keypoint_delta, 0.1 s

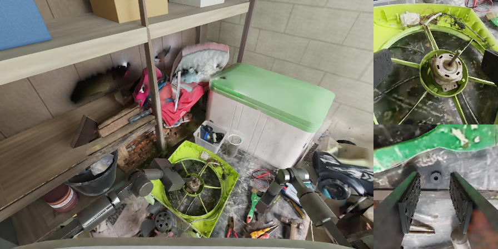R 417 979 413, 0 100 1, 74 -1 68, 29. L -5 810 517, 62 64 46, 60 0 -80, 94. Base. Camera 1023, 1 67 74, 100 -1 0

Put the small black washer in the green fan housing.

R502504499504499503498500497 L500500500500500500500500500 B500500500
